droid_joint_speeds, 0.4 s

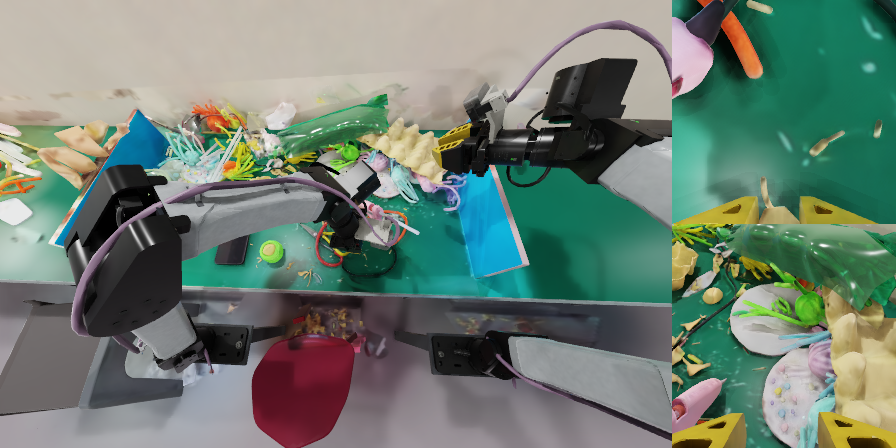R joints -1 86 68 -29 -48 -37, 380 -196 225, 47 74 -48, 84 -55 -1, 29. L joints -49 117 82 -42 19 52, 242 -45 32, -9 -37 -92, -97 23 1, 16. Camera 57 -3 550, 42 3 -91, 4 -100 -2

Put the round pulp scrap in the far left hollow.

[0.00, 0.00, 0.00, 0.00, 0.00, 0.00, 0.69, 0.00, 0.01, 0.02, -0.01, 0.00, 0.00, 0.89]
